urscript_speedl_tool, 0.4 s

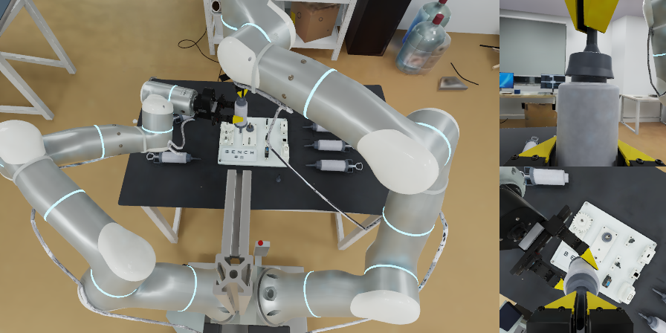R -10 681 663, 0 100 0, 88 0 47, 6. L -11 789 665, 98 1 -21, -21 0 -98, 43. Camera 1034, 2 87 49, 100 -3 0

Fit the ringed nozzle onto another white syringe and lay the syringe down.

speedl(in_tool([0.011, 0.000, 0.004, 0.00, 0.00, 0.00]), a=5) # right
rq_move(255) # right
speedl(in_tool([0.001, -0.001, 0.000, 0.00, 0.00, 0.00]), a=5) # left
rq_move(170) # left
